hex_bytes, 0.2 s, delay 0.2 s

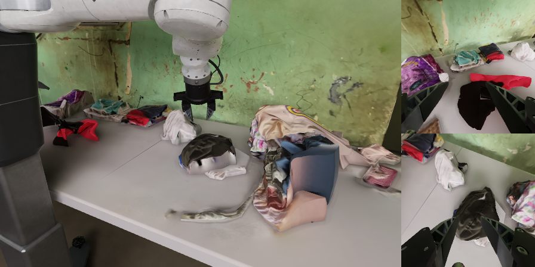R -3 282 792, 4 90 43, 100 -3 -2, 43. L -663 244 1082, 59 58 56, 68 2 -73, 80. Camera 442, 0 39 92, 100 0 0

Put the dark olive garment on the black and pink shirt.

7F78118F68017F769172F800800800800800800000
